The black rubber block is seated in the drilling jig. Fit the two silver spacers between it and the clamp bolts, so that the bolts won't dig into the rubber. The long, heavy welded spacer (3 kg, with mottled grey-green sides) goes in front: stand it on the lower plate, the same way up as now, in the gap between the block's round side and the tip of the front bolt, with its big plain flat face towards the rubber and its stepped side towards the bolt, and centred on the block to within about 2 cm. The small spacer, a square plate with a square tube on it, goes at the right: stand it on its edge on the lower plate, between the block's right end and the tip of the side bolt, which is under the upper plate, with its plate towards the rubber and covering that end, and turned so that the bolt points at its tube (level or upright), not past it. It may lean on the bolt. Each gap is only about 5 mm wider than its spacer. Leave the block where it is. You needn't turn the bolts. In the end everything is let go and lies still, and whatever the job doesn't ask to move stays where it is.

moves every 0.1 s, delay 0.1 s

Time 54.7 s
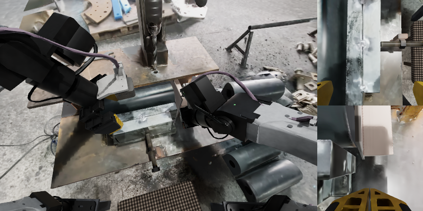C557 R528614317489584553598500522000 L472584302545589510525499403082

R504500503
hold
hold
hold
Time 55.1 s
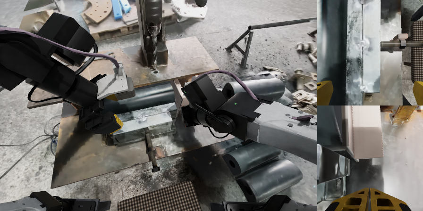C557 R529614318491584554598498520000 L472584302545589510525499403082

hold
R498502503499499501500
R496504506499498501500
R493507512499496501500
R489508517498494502500
R488506518498494502500
R488504517499495502500
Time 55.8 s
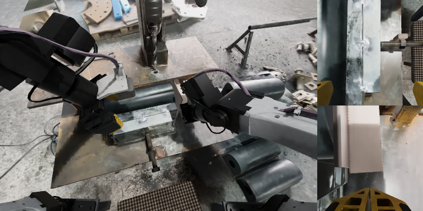C557 R528616322490584553598498521000 L472584302545589510525499403082

R489501515499496502500
R490500515499497502500
R490499517500497502500
R491497519501498502500
